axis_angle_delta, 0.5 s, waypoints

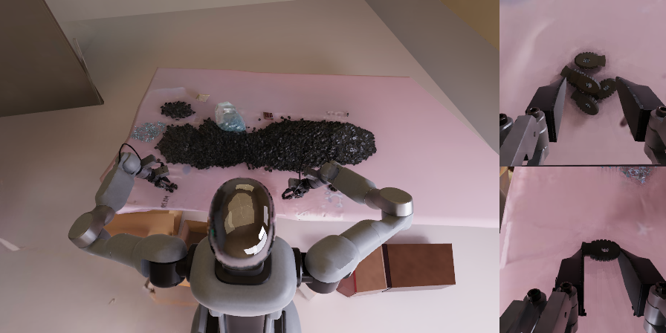R 473 -169 28, -2 63 -78, 100 3 0, 29. L 502 430 41, 18 -37 -91, -91 -42 0, 44. Camera -196 -27 1273, 56 3 -83, 5 -100 0

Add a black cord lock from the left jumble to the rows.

right position: 0.1 -0.1 0.0; rotation: -0.80 -0.22 -0.56 0.3; gripper: 2.3
left position: 0.1 -0.2 -0.2; rotation: -0.09 0.02 -1.00 0.1; gripper: 4.2
